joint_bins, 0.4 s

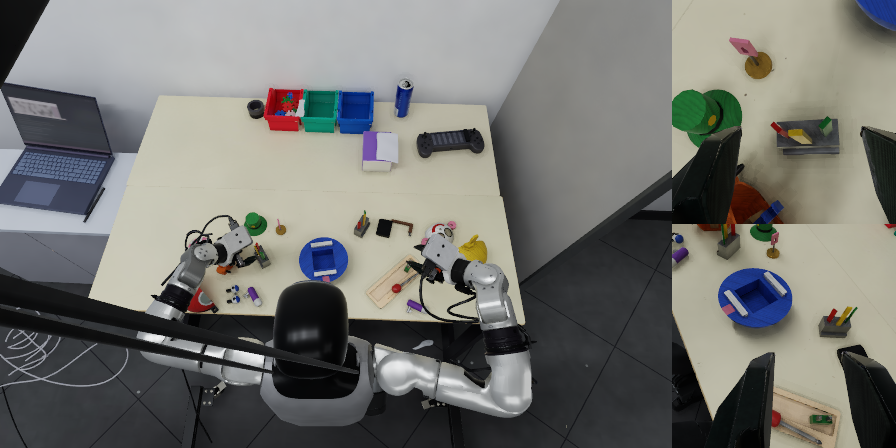R joints 70 -88 -94 -21 76 25 57, 225 -194 278, 50 69 -52, 85 -50 16, 33. L joints -29 82 -21 -10 -42 28 -42, 314 204 121, 49 -50 -71, -84 -49 -23, 60. Camera -110 -47 1058, 47 3 -88, 2 -100 -2

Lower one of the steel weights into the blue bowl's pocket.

128 128 128 128 128 128 128 97 50 100 80 176 163 175 65 185
